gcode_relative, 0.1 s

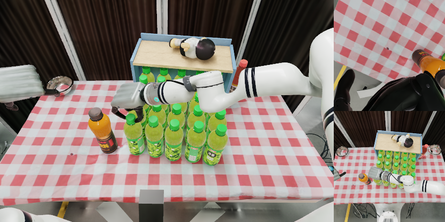R 366 119 198, -37 10 -92, 26 97 0, 29, tips -33 98 110, -52 122 132, -44 85 76, -55 85 60, -71 83 44. L 348 373 290, 7 4 -100, 51 -86 0, 96, tips 36 72 133, 48 156 136, 51 84 90, 60 82 69, 72 87 49. Camera -20 -15 704, 64 3 -76, 5 -100 0

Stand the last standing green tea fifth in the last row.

T1 G91 G1 X-0.3 Y1.0 Z0.6 A0.0 B0.0 C0.0 S51.8
T1 M100 (thumb) -2.5 -3.7 5.3
T1 M100 (index) -0.6 6.9 1.7
T2 G91 G1 X0.0 Y0.0 Z0.0 A0.0 B0.0 C0.0 S102.0
